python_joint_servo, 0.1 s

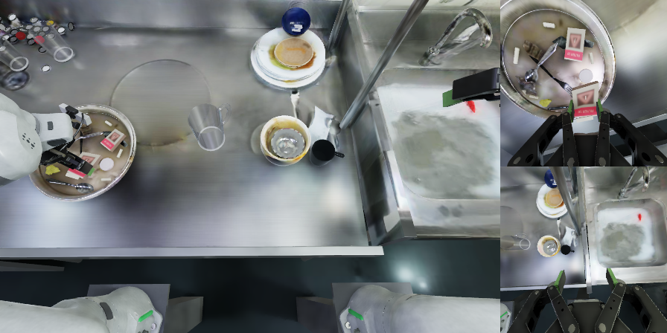R joints -3 -63 -8 -161 -4 125 -5, 343 -362 379, 47 1 -89, -2 -100 -2, 88. L joints -8 0 31 -159 -6 163 55, 377 469 64, 10 0 -99, -43 -90 -5, 48. Camera 74 3 699, 43 -1 -90, -1 -100 0
right.servo_j([-0.050, -1.108, -0.141, -2.808, -0.067, 2.177, -0.086])
right.gripper.move(0.088)
left.servo_j([-0.134, -0.005, 0.550, -2.769, -0.098, 2.845, 0.963])
left.gripper.move(0.048)

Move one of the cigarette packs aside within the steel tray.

left.servo_j([-0.175, 0.068, 0.495, -2.741, -0.190, 2.888, 1.125])
left.gripper.move(0.008)
